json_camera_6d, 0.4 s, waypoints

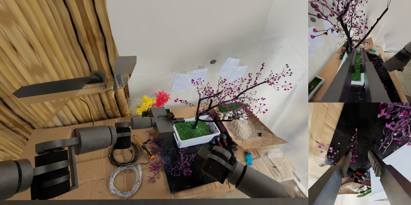R 290 334 788, 14 51 85, -76 -49 42, 30. L 136 87 722, 93 -2 37, 27 70 -66, 6. Base. Camera 911, -1 -68 -73
{"right": {"position": [0.290, 0.334, 0.788], "rotation": [-0.628, 0.709, -0.320, -0.765, -0.488, 0.421], "gripper": 0.030}, "left": {"position": [0.136, 0.087, 0.722], "rotation": [0.244, -0.715, -0.655, 0.274, 0.699, -0.660], "gripper": 0.006}, "base": [0.000, 0.000, 0.000]}

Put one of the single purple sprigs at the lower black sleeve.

{"right": {"position": [0.302, 0.376, 0.834], "rotation": [-0.666, 0.587, -0.460, -0.745, -0.488, 0.455], "gripper": 0.030}, "left": {"position": [0.136, 0.087, 0.722], "rotation": [0.244, -0.716, -0.654, 0.274, 0.698, -0.661], "gripper": 0.006}, "base": [0.000, 0.000, 0.000]}
